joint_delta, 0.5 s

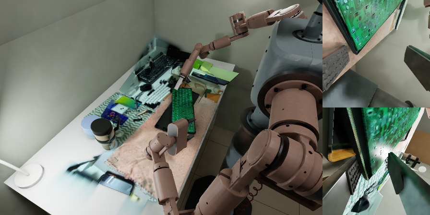R joints -40 49 13 -52 142 60 145, 491 -265 32, 11 84 -53, -23 54 81, 36. L joints -103 -74 140 -99 -80 58 -36, 286 22 54, -22 -90 -39, 15 -42 89, 82. Camera 137 677 822, 32 -65 -69, -90 -44 0

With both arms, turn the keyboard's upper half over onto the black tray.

R506504497510497505509478 L501504502495497497500499
